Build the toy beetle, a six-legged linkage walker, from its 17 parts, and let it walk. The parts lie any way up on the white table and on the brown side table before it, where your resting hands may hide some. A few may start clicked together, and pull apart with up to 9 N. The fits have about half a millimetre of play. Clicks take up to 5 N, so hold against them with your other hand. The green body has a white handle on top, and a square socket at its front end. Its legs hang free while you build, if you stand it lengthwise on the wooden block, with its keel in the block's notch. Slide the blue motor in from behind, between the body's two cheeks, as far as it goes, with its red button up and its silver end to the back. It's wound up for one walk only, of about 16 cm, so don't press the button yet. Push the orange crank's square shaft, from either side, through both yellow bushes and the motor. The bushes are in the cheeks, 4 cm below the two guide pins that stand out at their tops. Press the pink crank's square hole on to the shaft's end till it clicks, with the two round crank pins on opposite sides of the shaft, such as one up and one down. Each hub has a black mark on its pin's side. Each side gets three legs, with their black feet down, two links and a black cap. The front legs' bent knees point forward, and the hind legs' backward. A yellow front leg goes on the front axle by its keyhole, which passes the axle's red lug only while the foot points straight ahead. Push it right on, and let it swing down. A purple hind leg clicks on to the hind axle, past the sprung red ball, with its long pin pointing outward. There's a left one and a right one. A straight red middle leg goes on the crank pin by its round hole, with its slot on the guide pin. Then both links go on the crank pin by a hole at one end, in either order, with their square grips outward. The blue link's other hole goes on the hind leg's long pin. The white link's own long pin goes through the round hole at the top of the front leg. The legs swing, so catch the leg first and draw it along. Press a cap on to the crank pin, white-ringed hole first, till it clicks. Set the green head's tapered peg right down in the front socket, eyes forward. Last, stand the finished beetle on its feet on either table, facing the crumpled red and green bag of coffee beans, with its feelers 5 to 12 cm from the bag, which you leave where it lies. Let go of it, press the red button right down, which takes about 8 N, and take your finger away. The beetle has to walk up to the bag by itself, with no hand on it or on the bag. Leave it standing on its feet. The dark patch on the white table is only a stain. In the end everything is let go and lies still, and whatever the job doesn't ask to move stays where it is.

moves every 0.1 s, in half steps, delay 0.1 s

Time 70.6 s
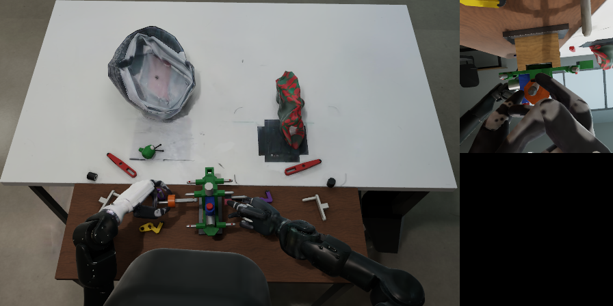C561 R500751353428460556508576565031e588728290 L461749353596529498505489599030e427759277

hold
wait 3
R496498499503500500490 L504498498
R491498499 L508496496
R488498496 L511496498
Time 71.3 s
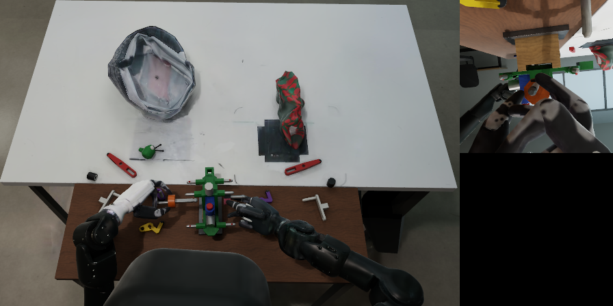C561 R499750353428459556508575565031e588729290 L461749353596529498505490599030e428759277

R488500496 L513496499
R490500497 L510498500
R491500499e497492510 L506498499
R491500499e497490510
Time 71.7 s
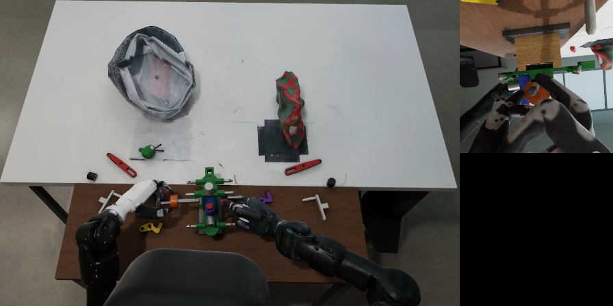C561 R497750352428459556508575565031e587729290 L463749352596529498505490599030e429759277

R492496501
R496496502 Le512500501
Le512500501
hold
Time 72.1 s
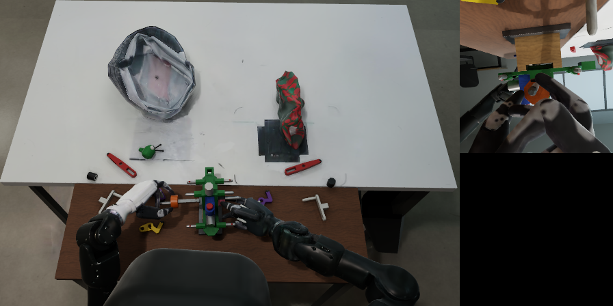C561 R496750352428459556508575566031e586728292 L463749352596529498505490599030e429759277

hold
hold
L502498501
L504496501
L509496501
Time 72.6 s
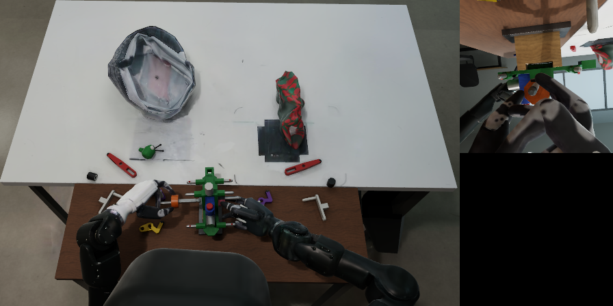C561 R495750352428459556508575566031e586728292 L463749352596529498505490599030e430759277

L510498500
L513500499
L513502499
L510500500
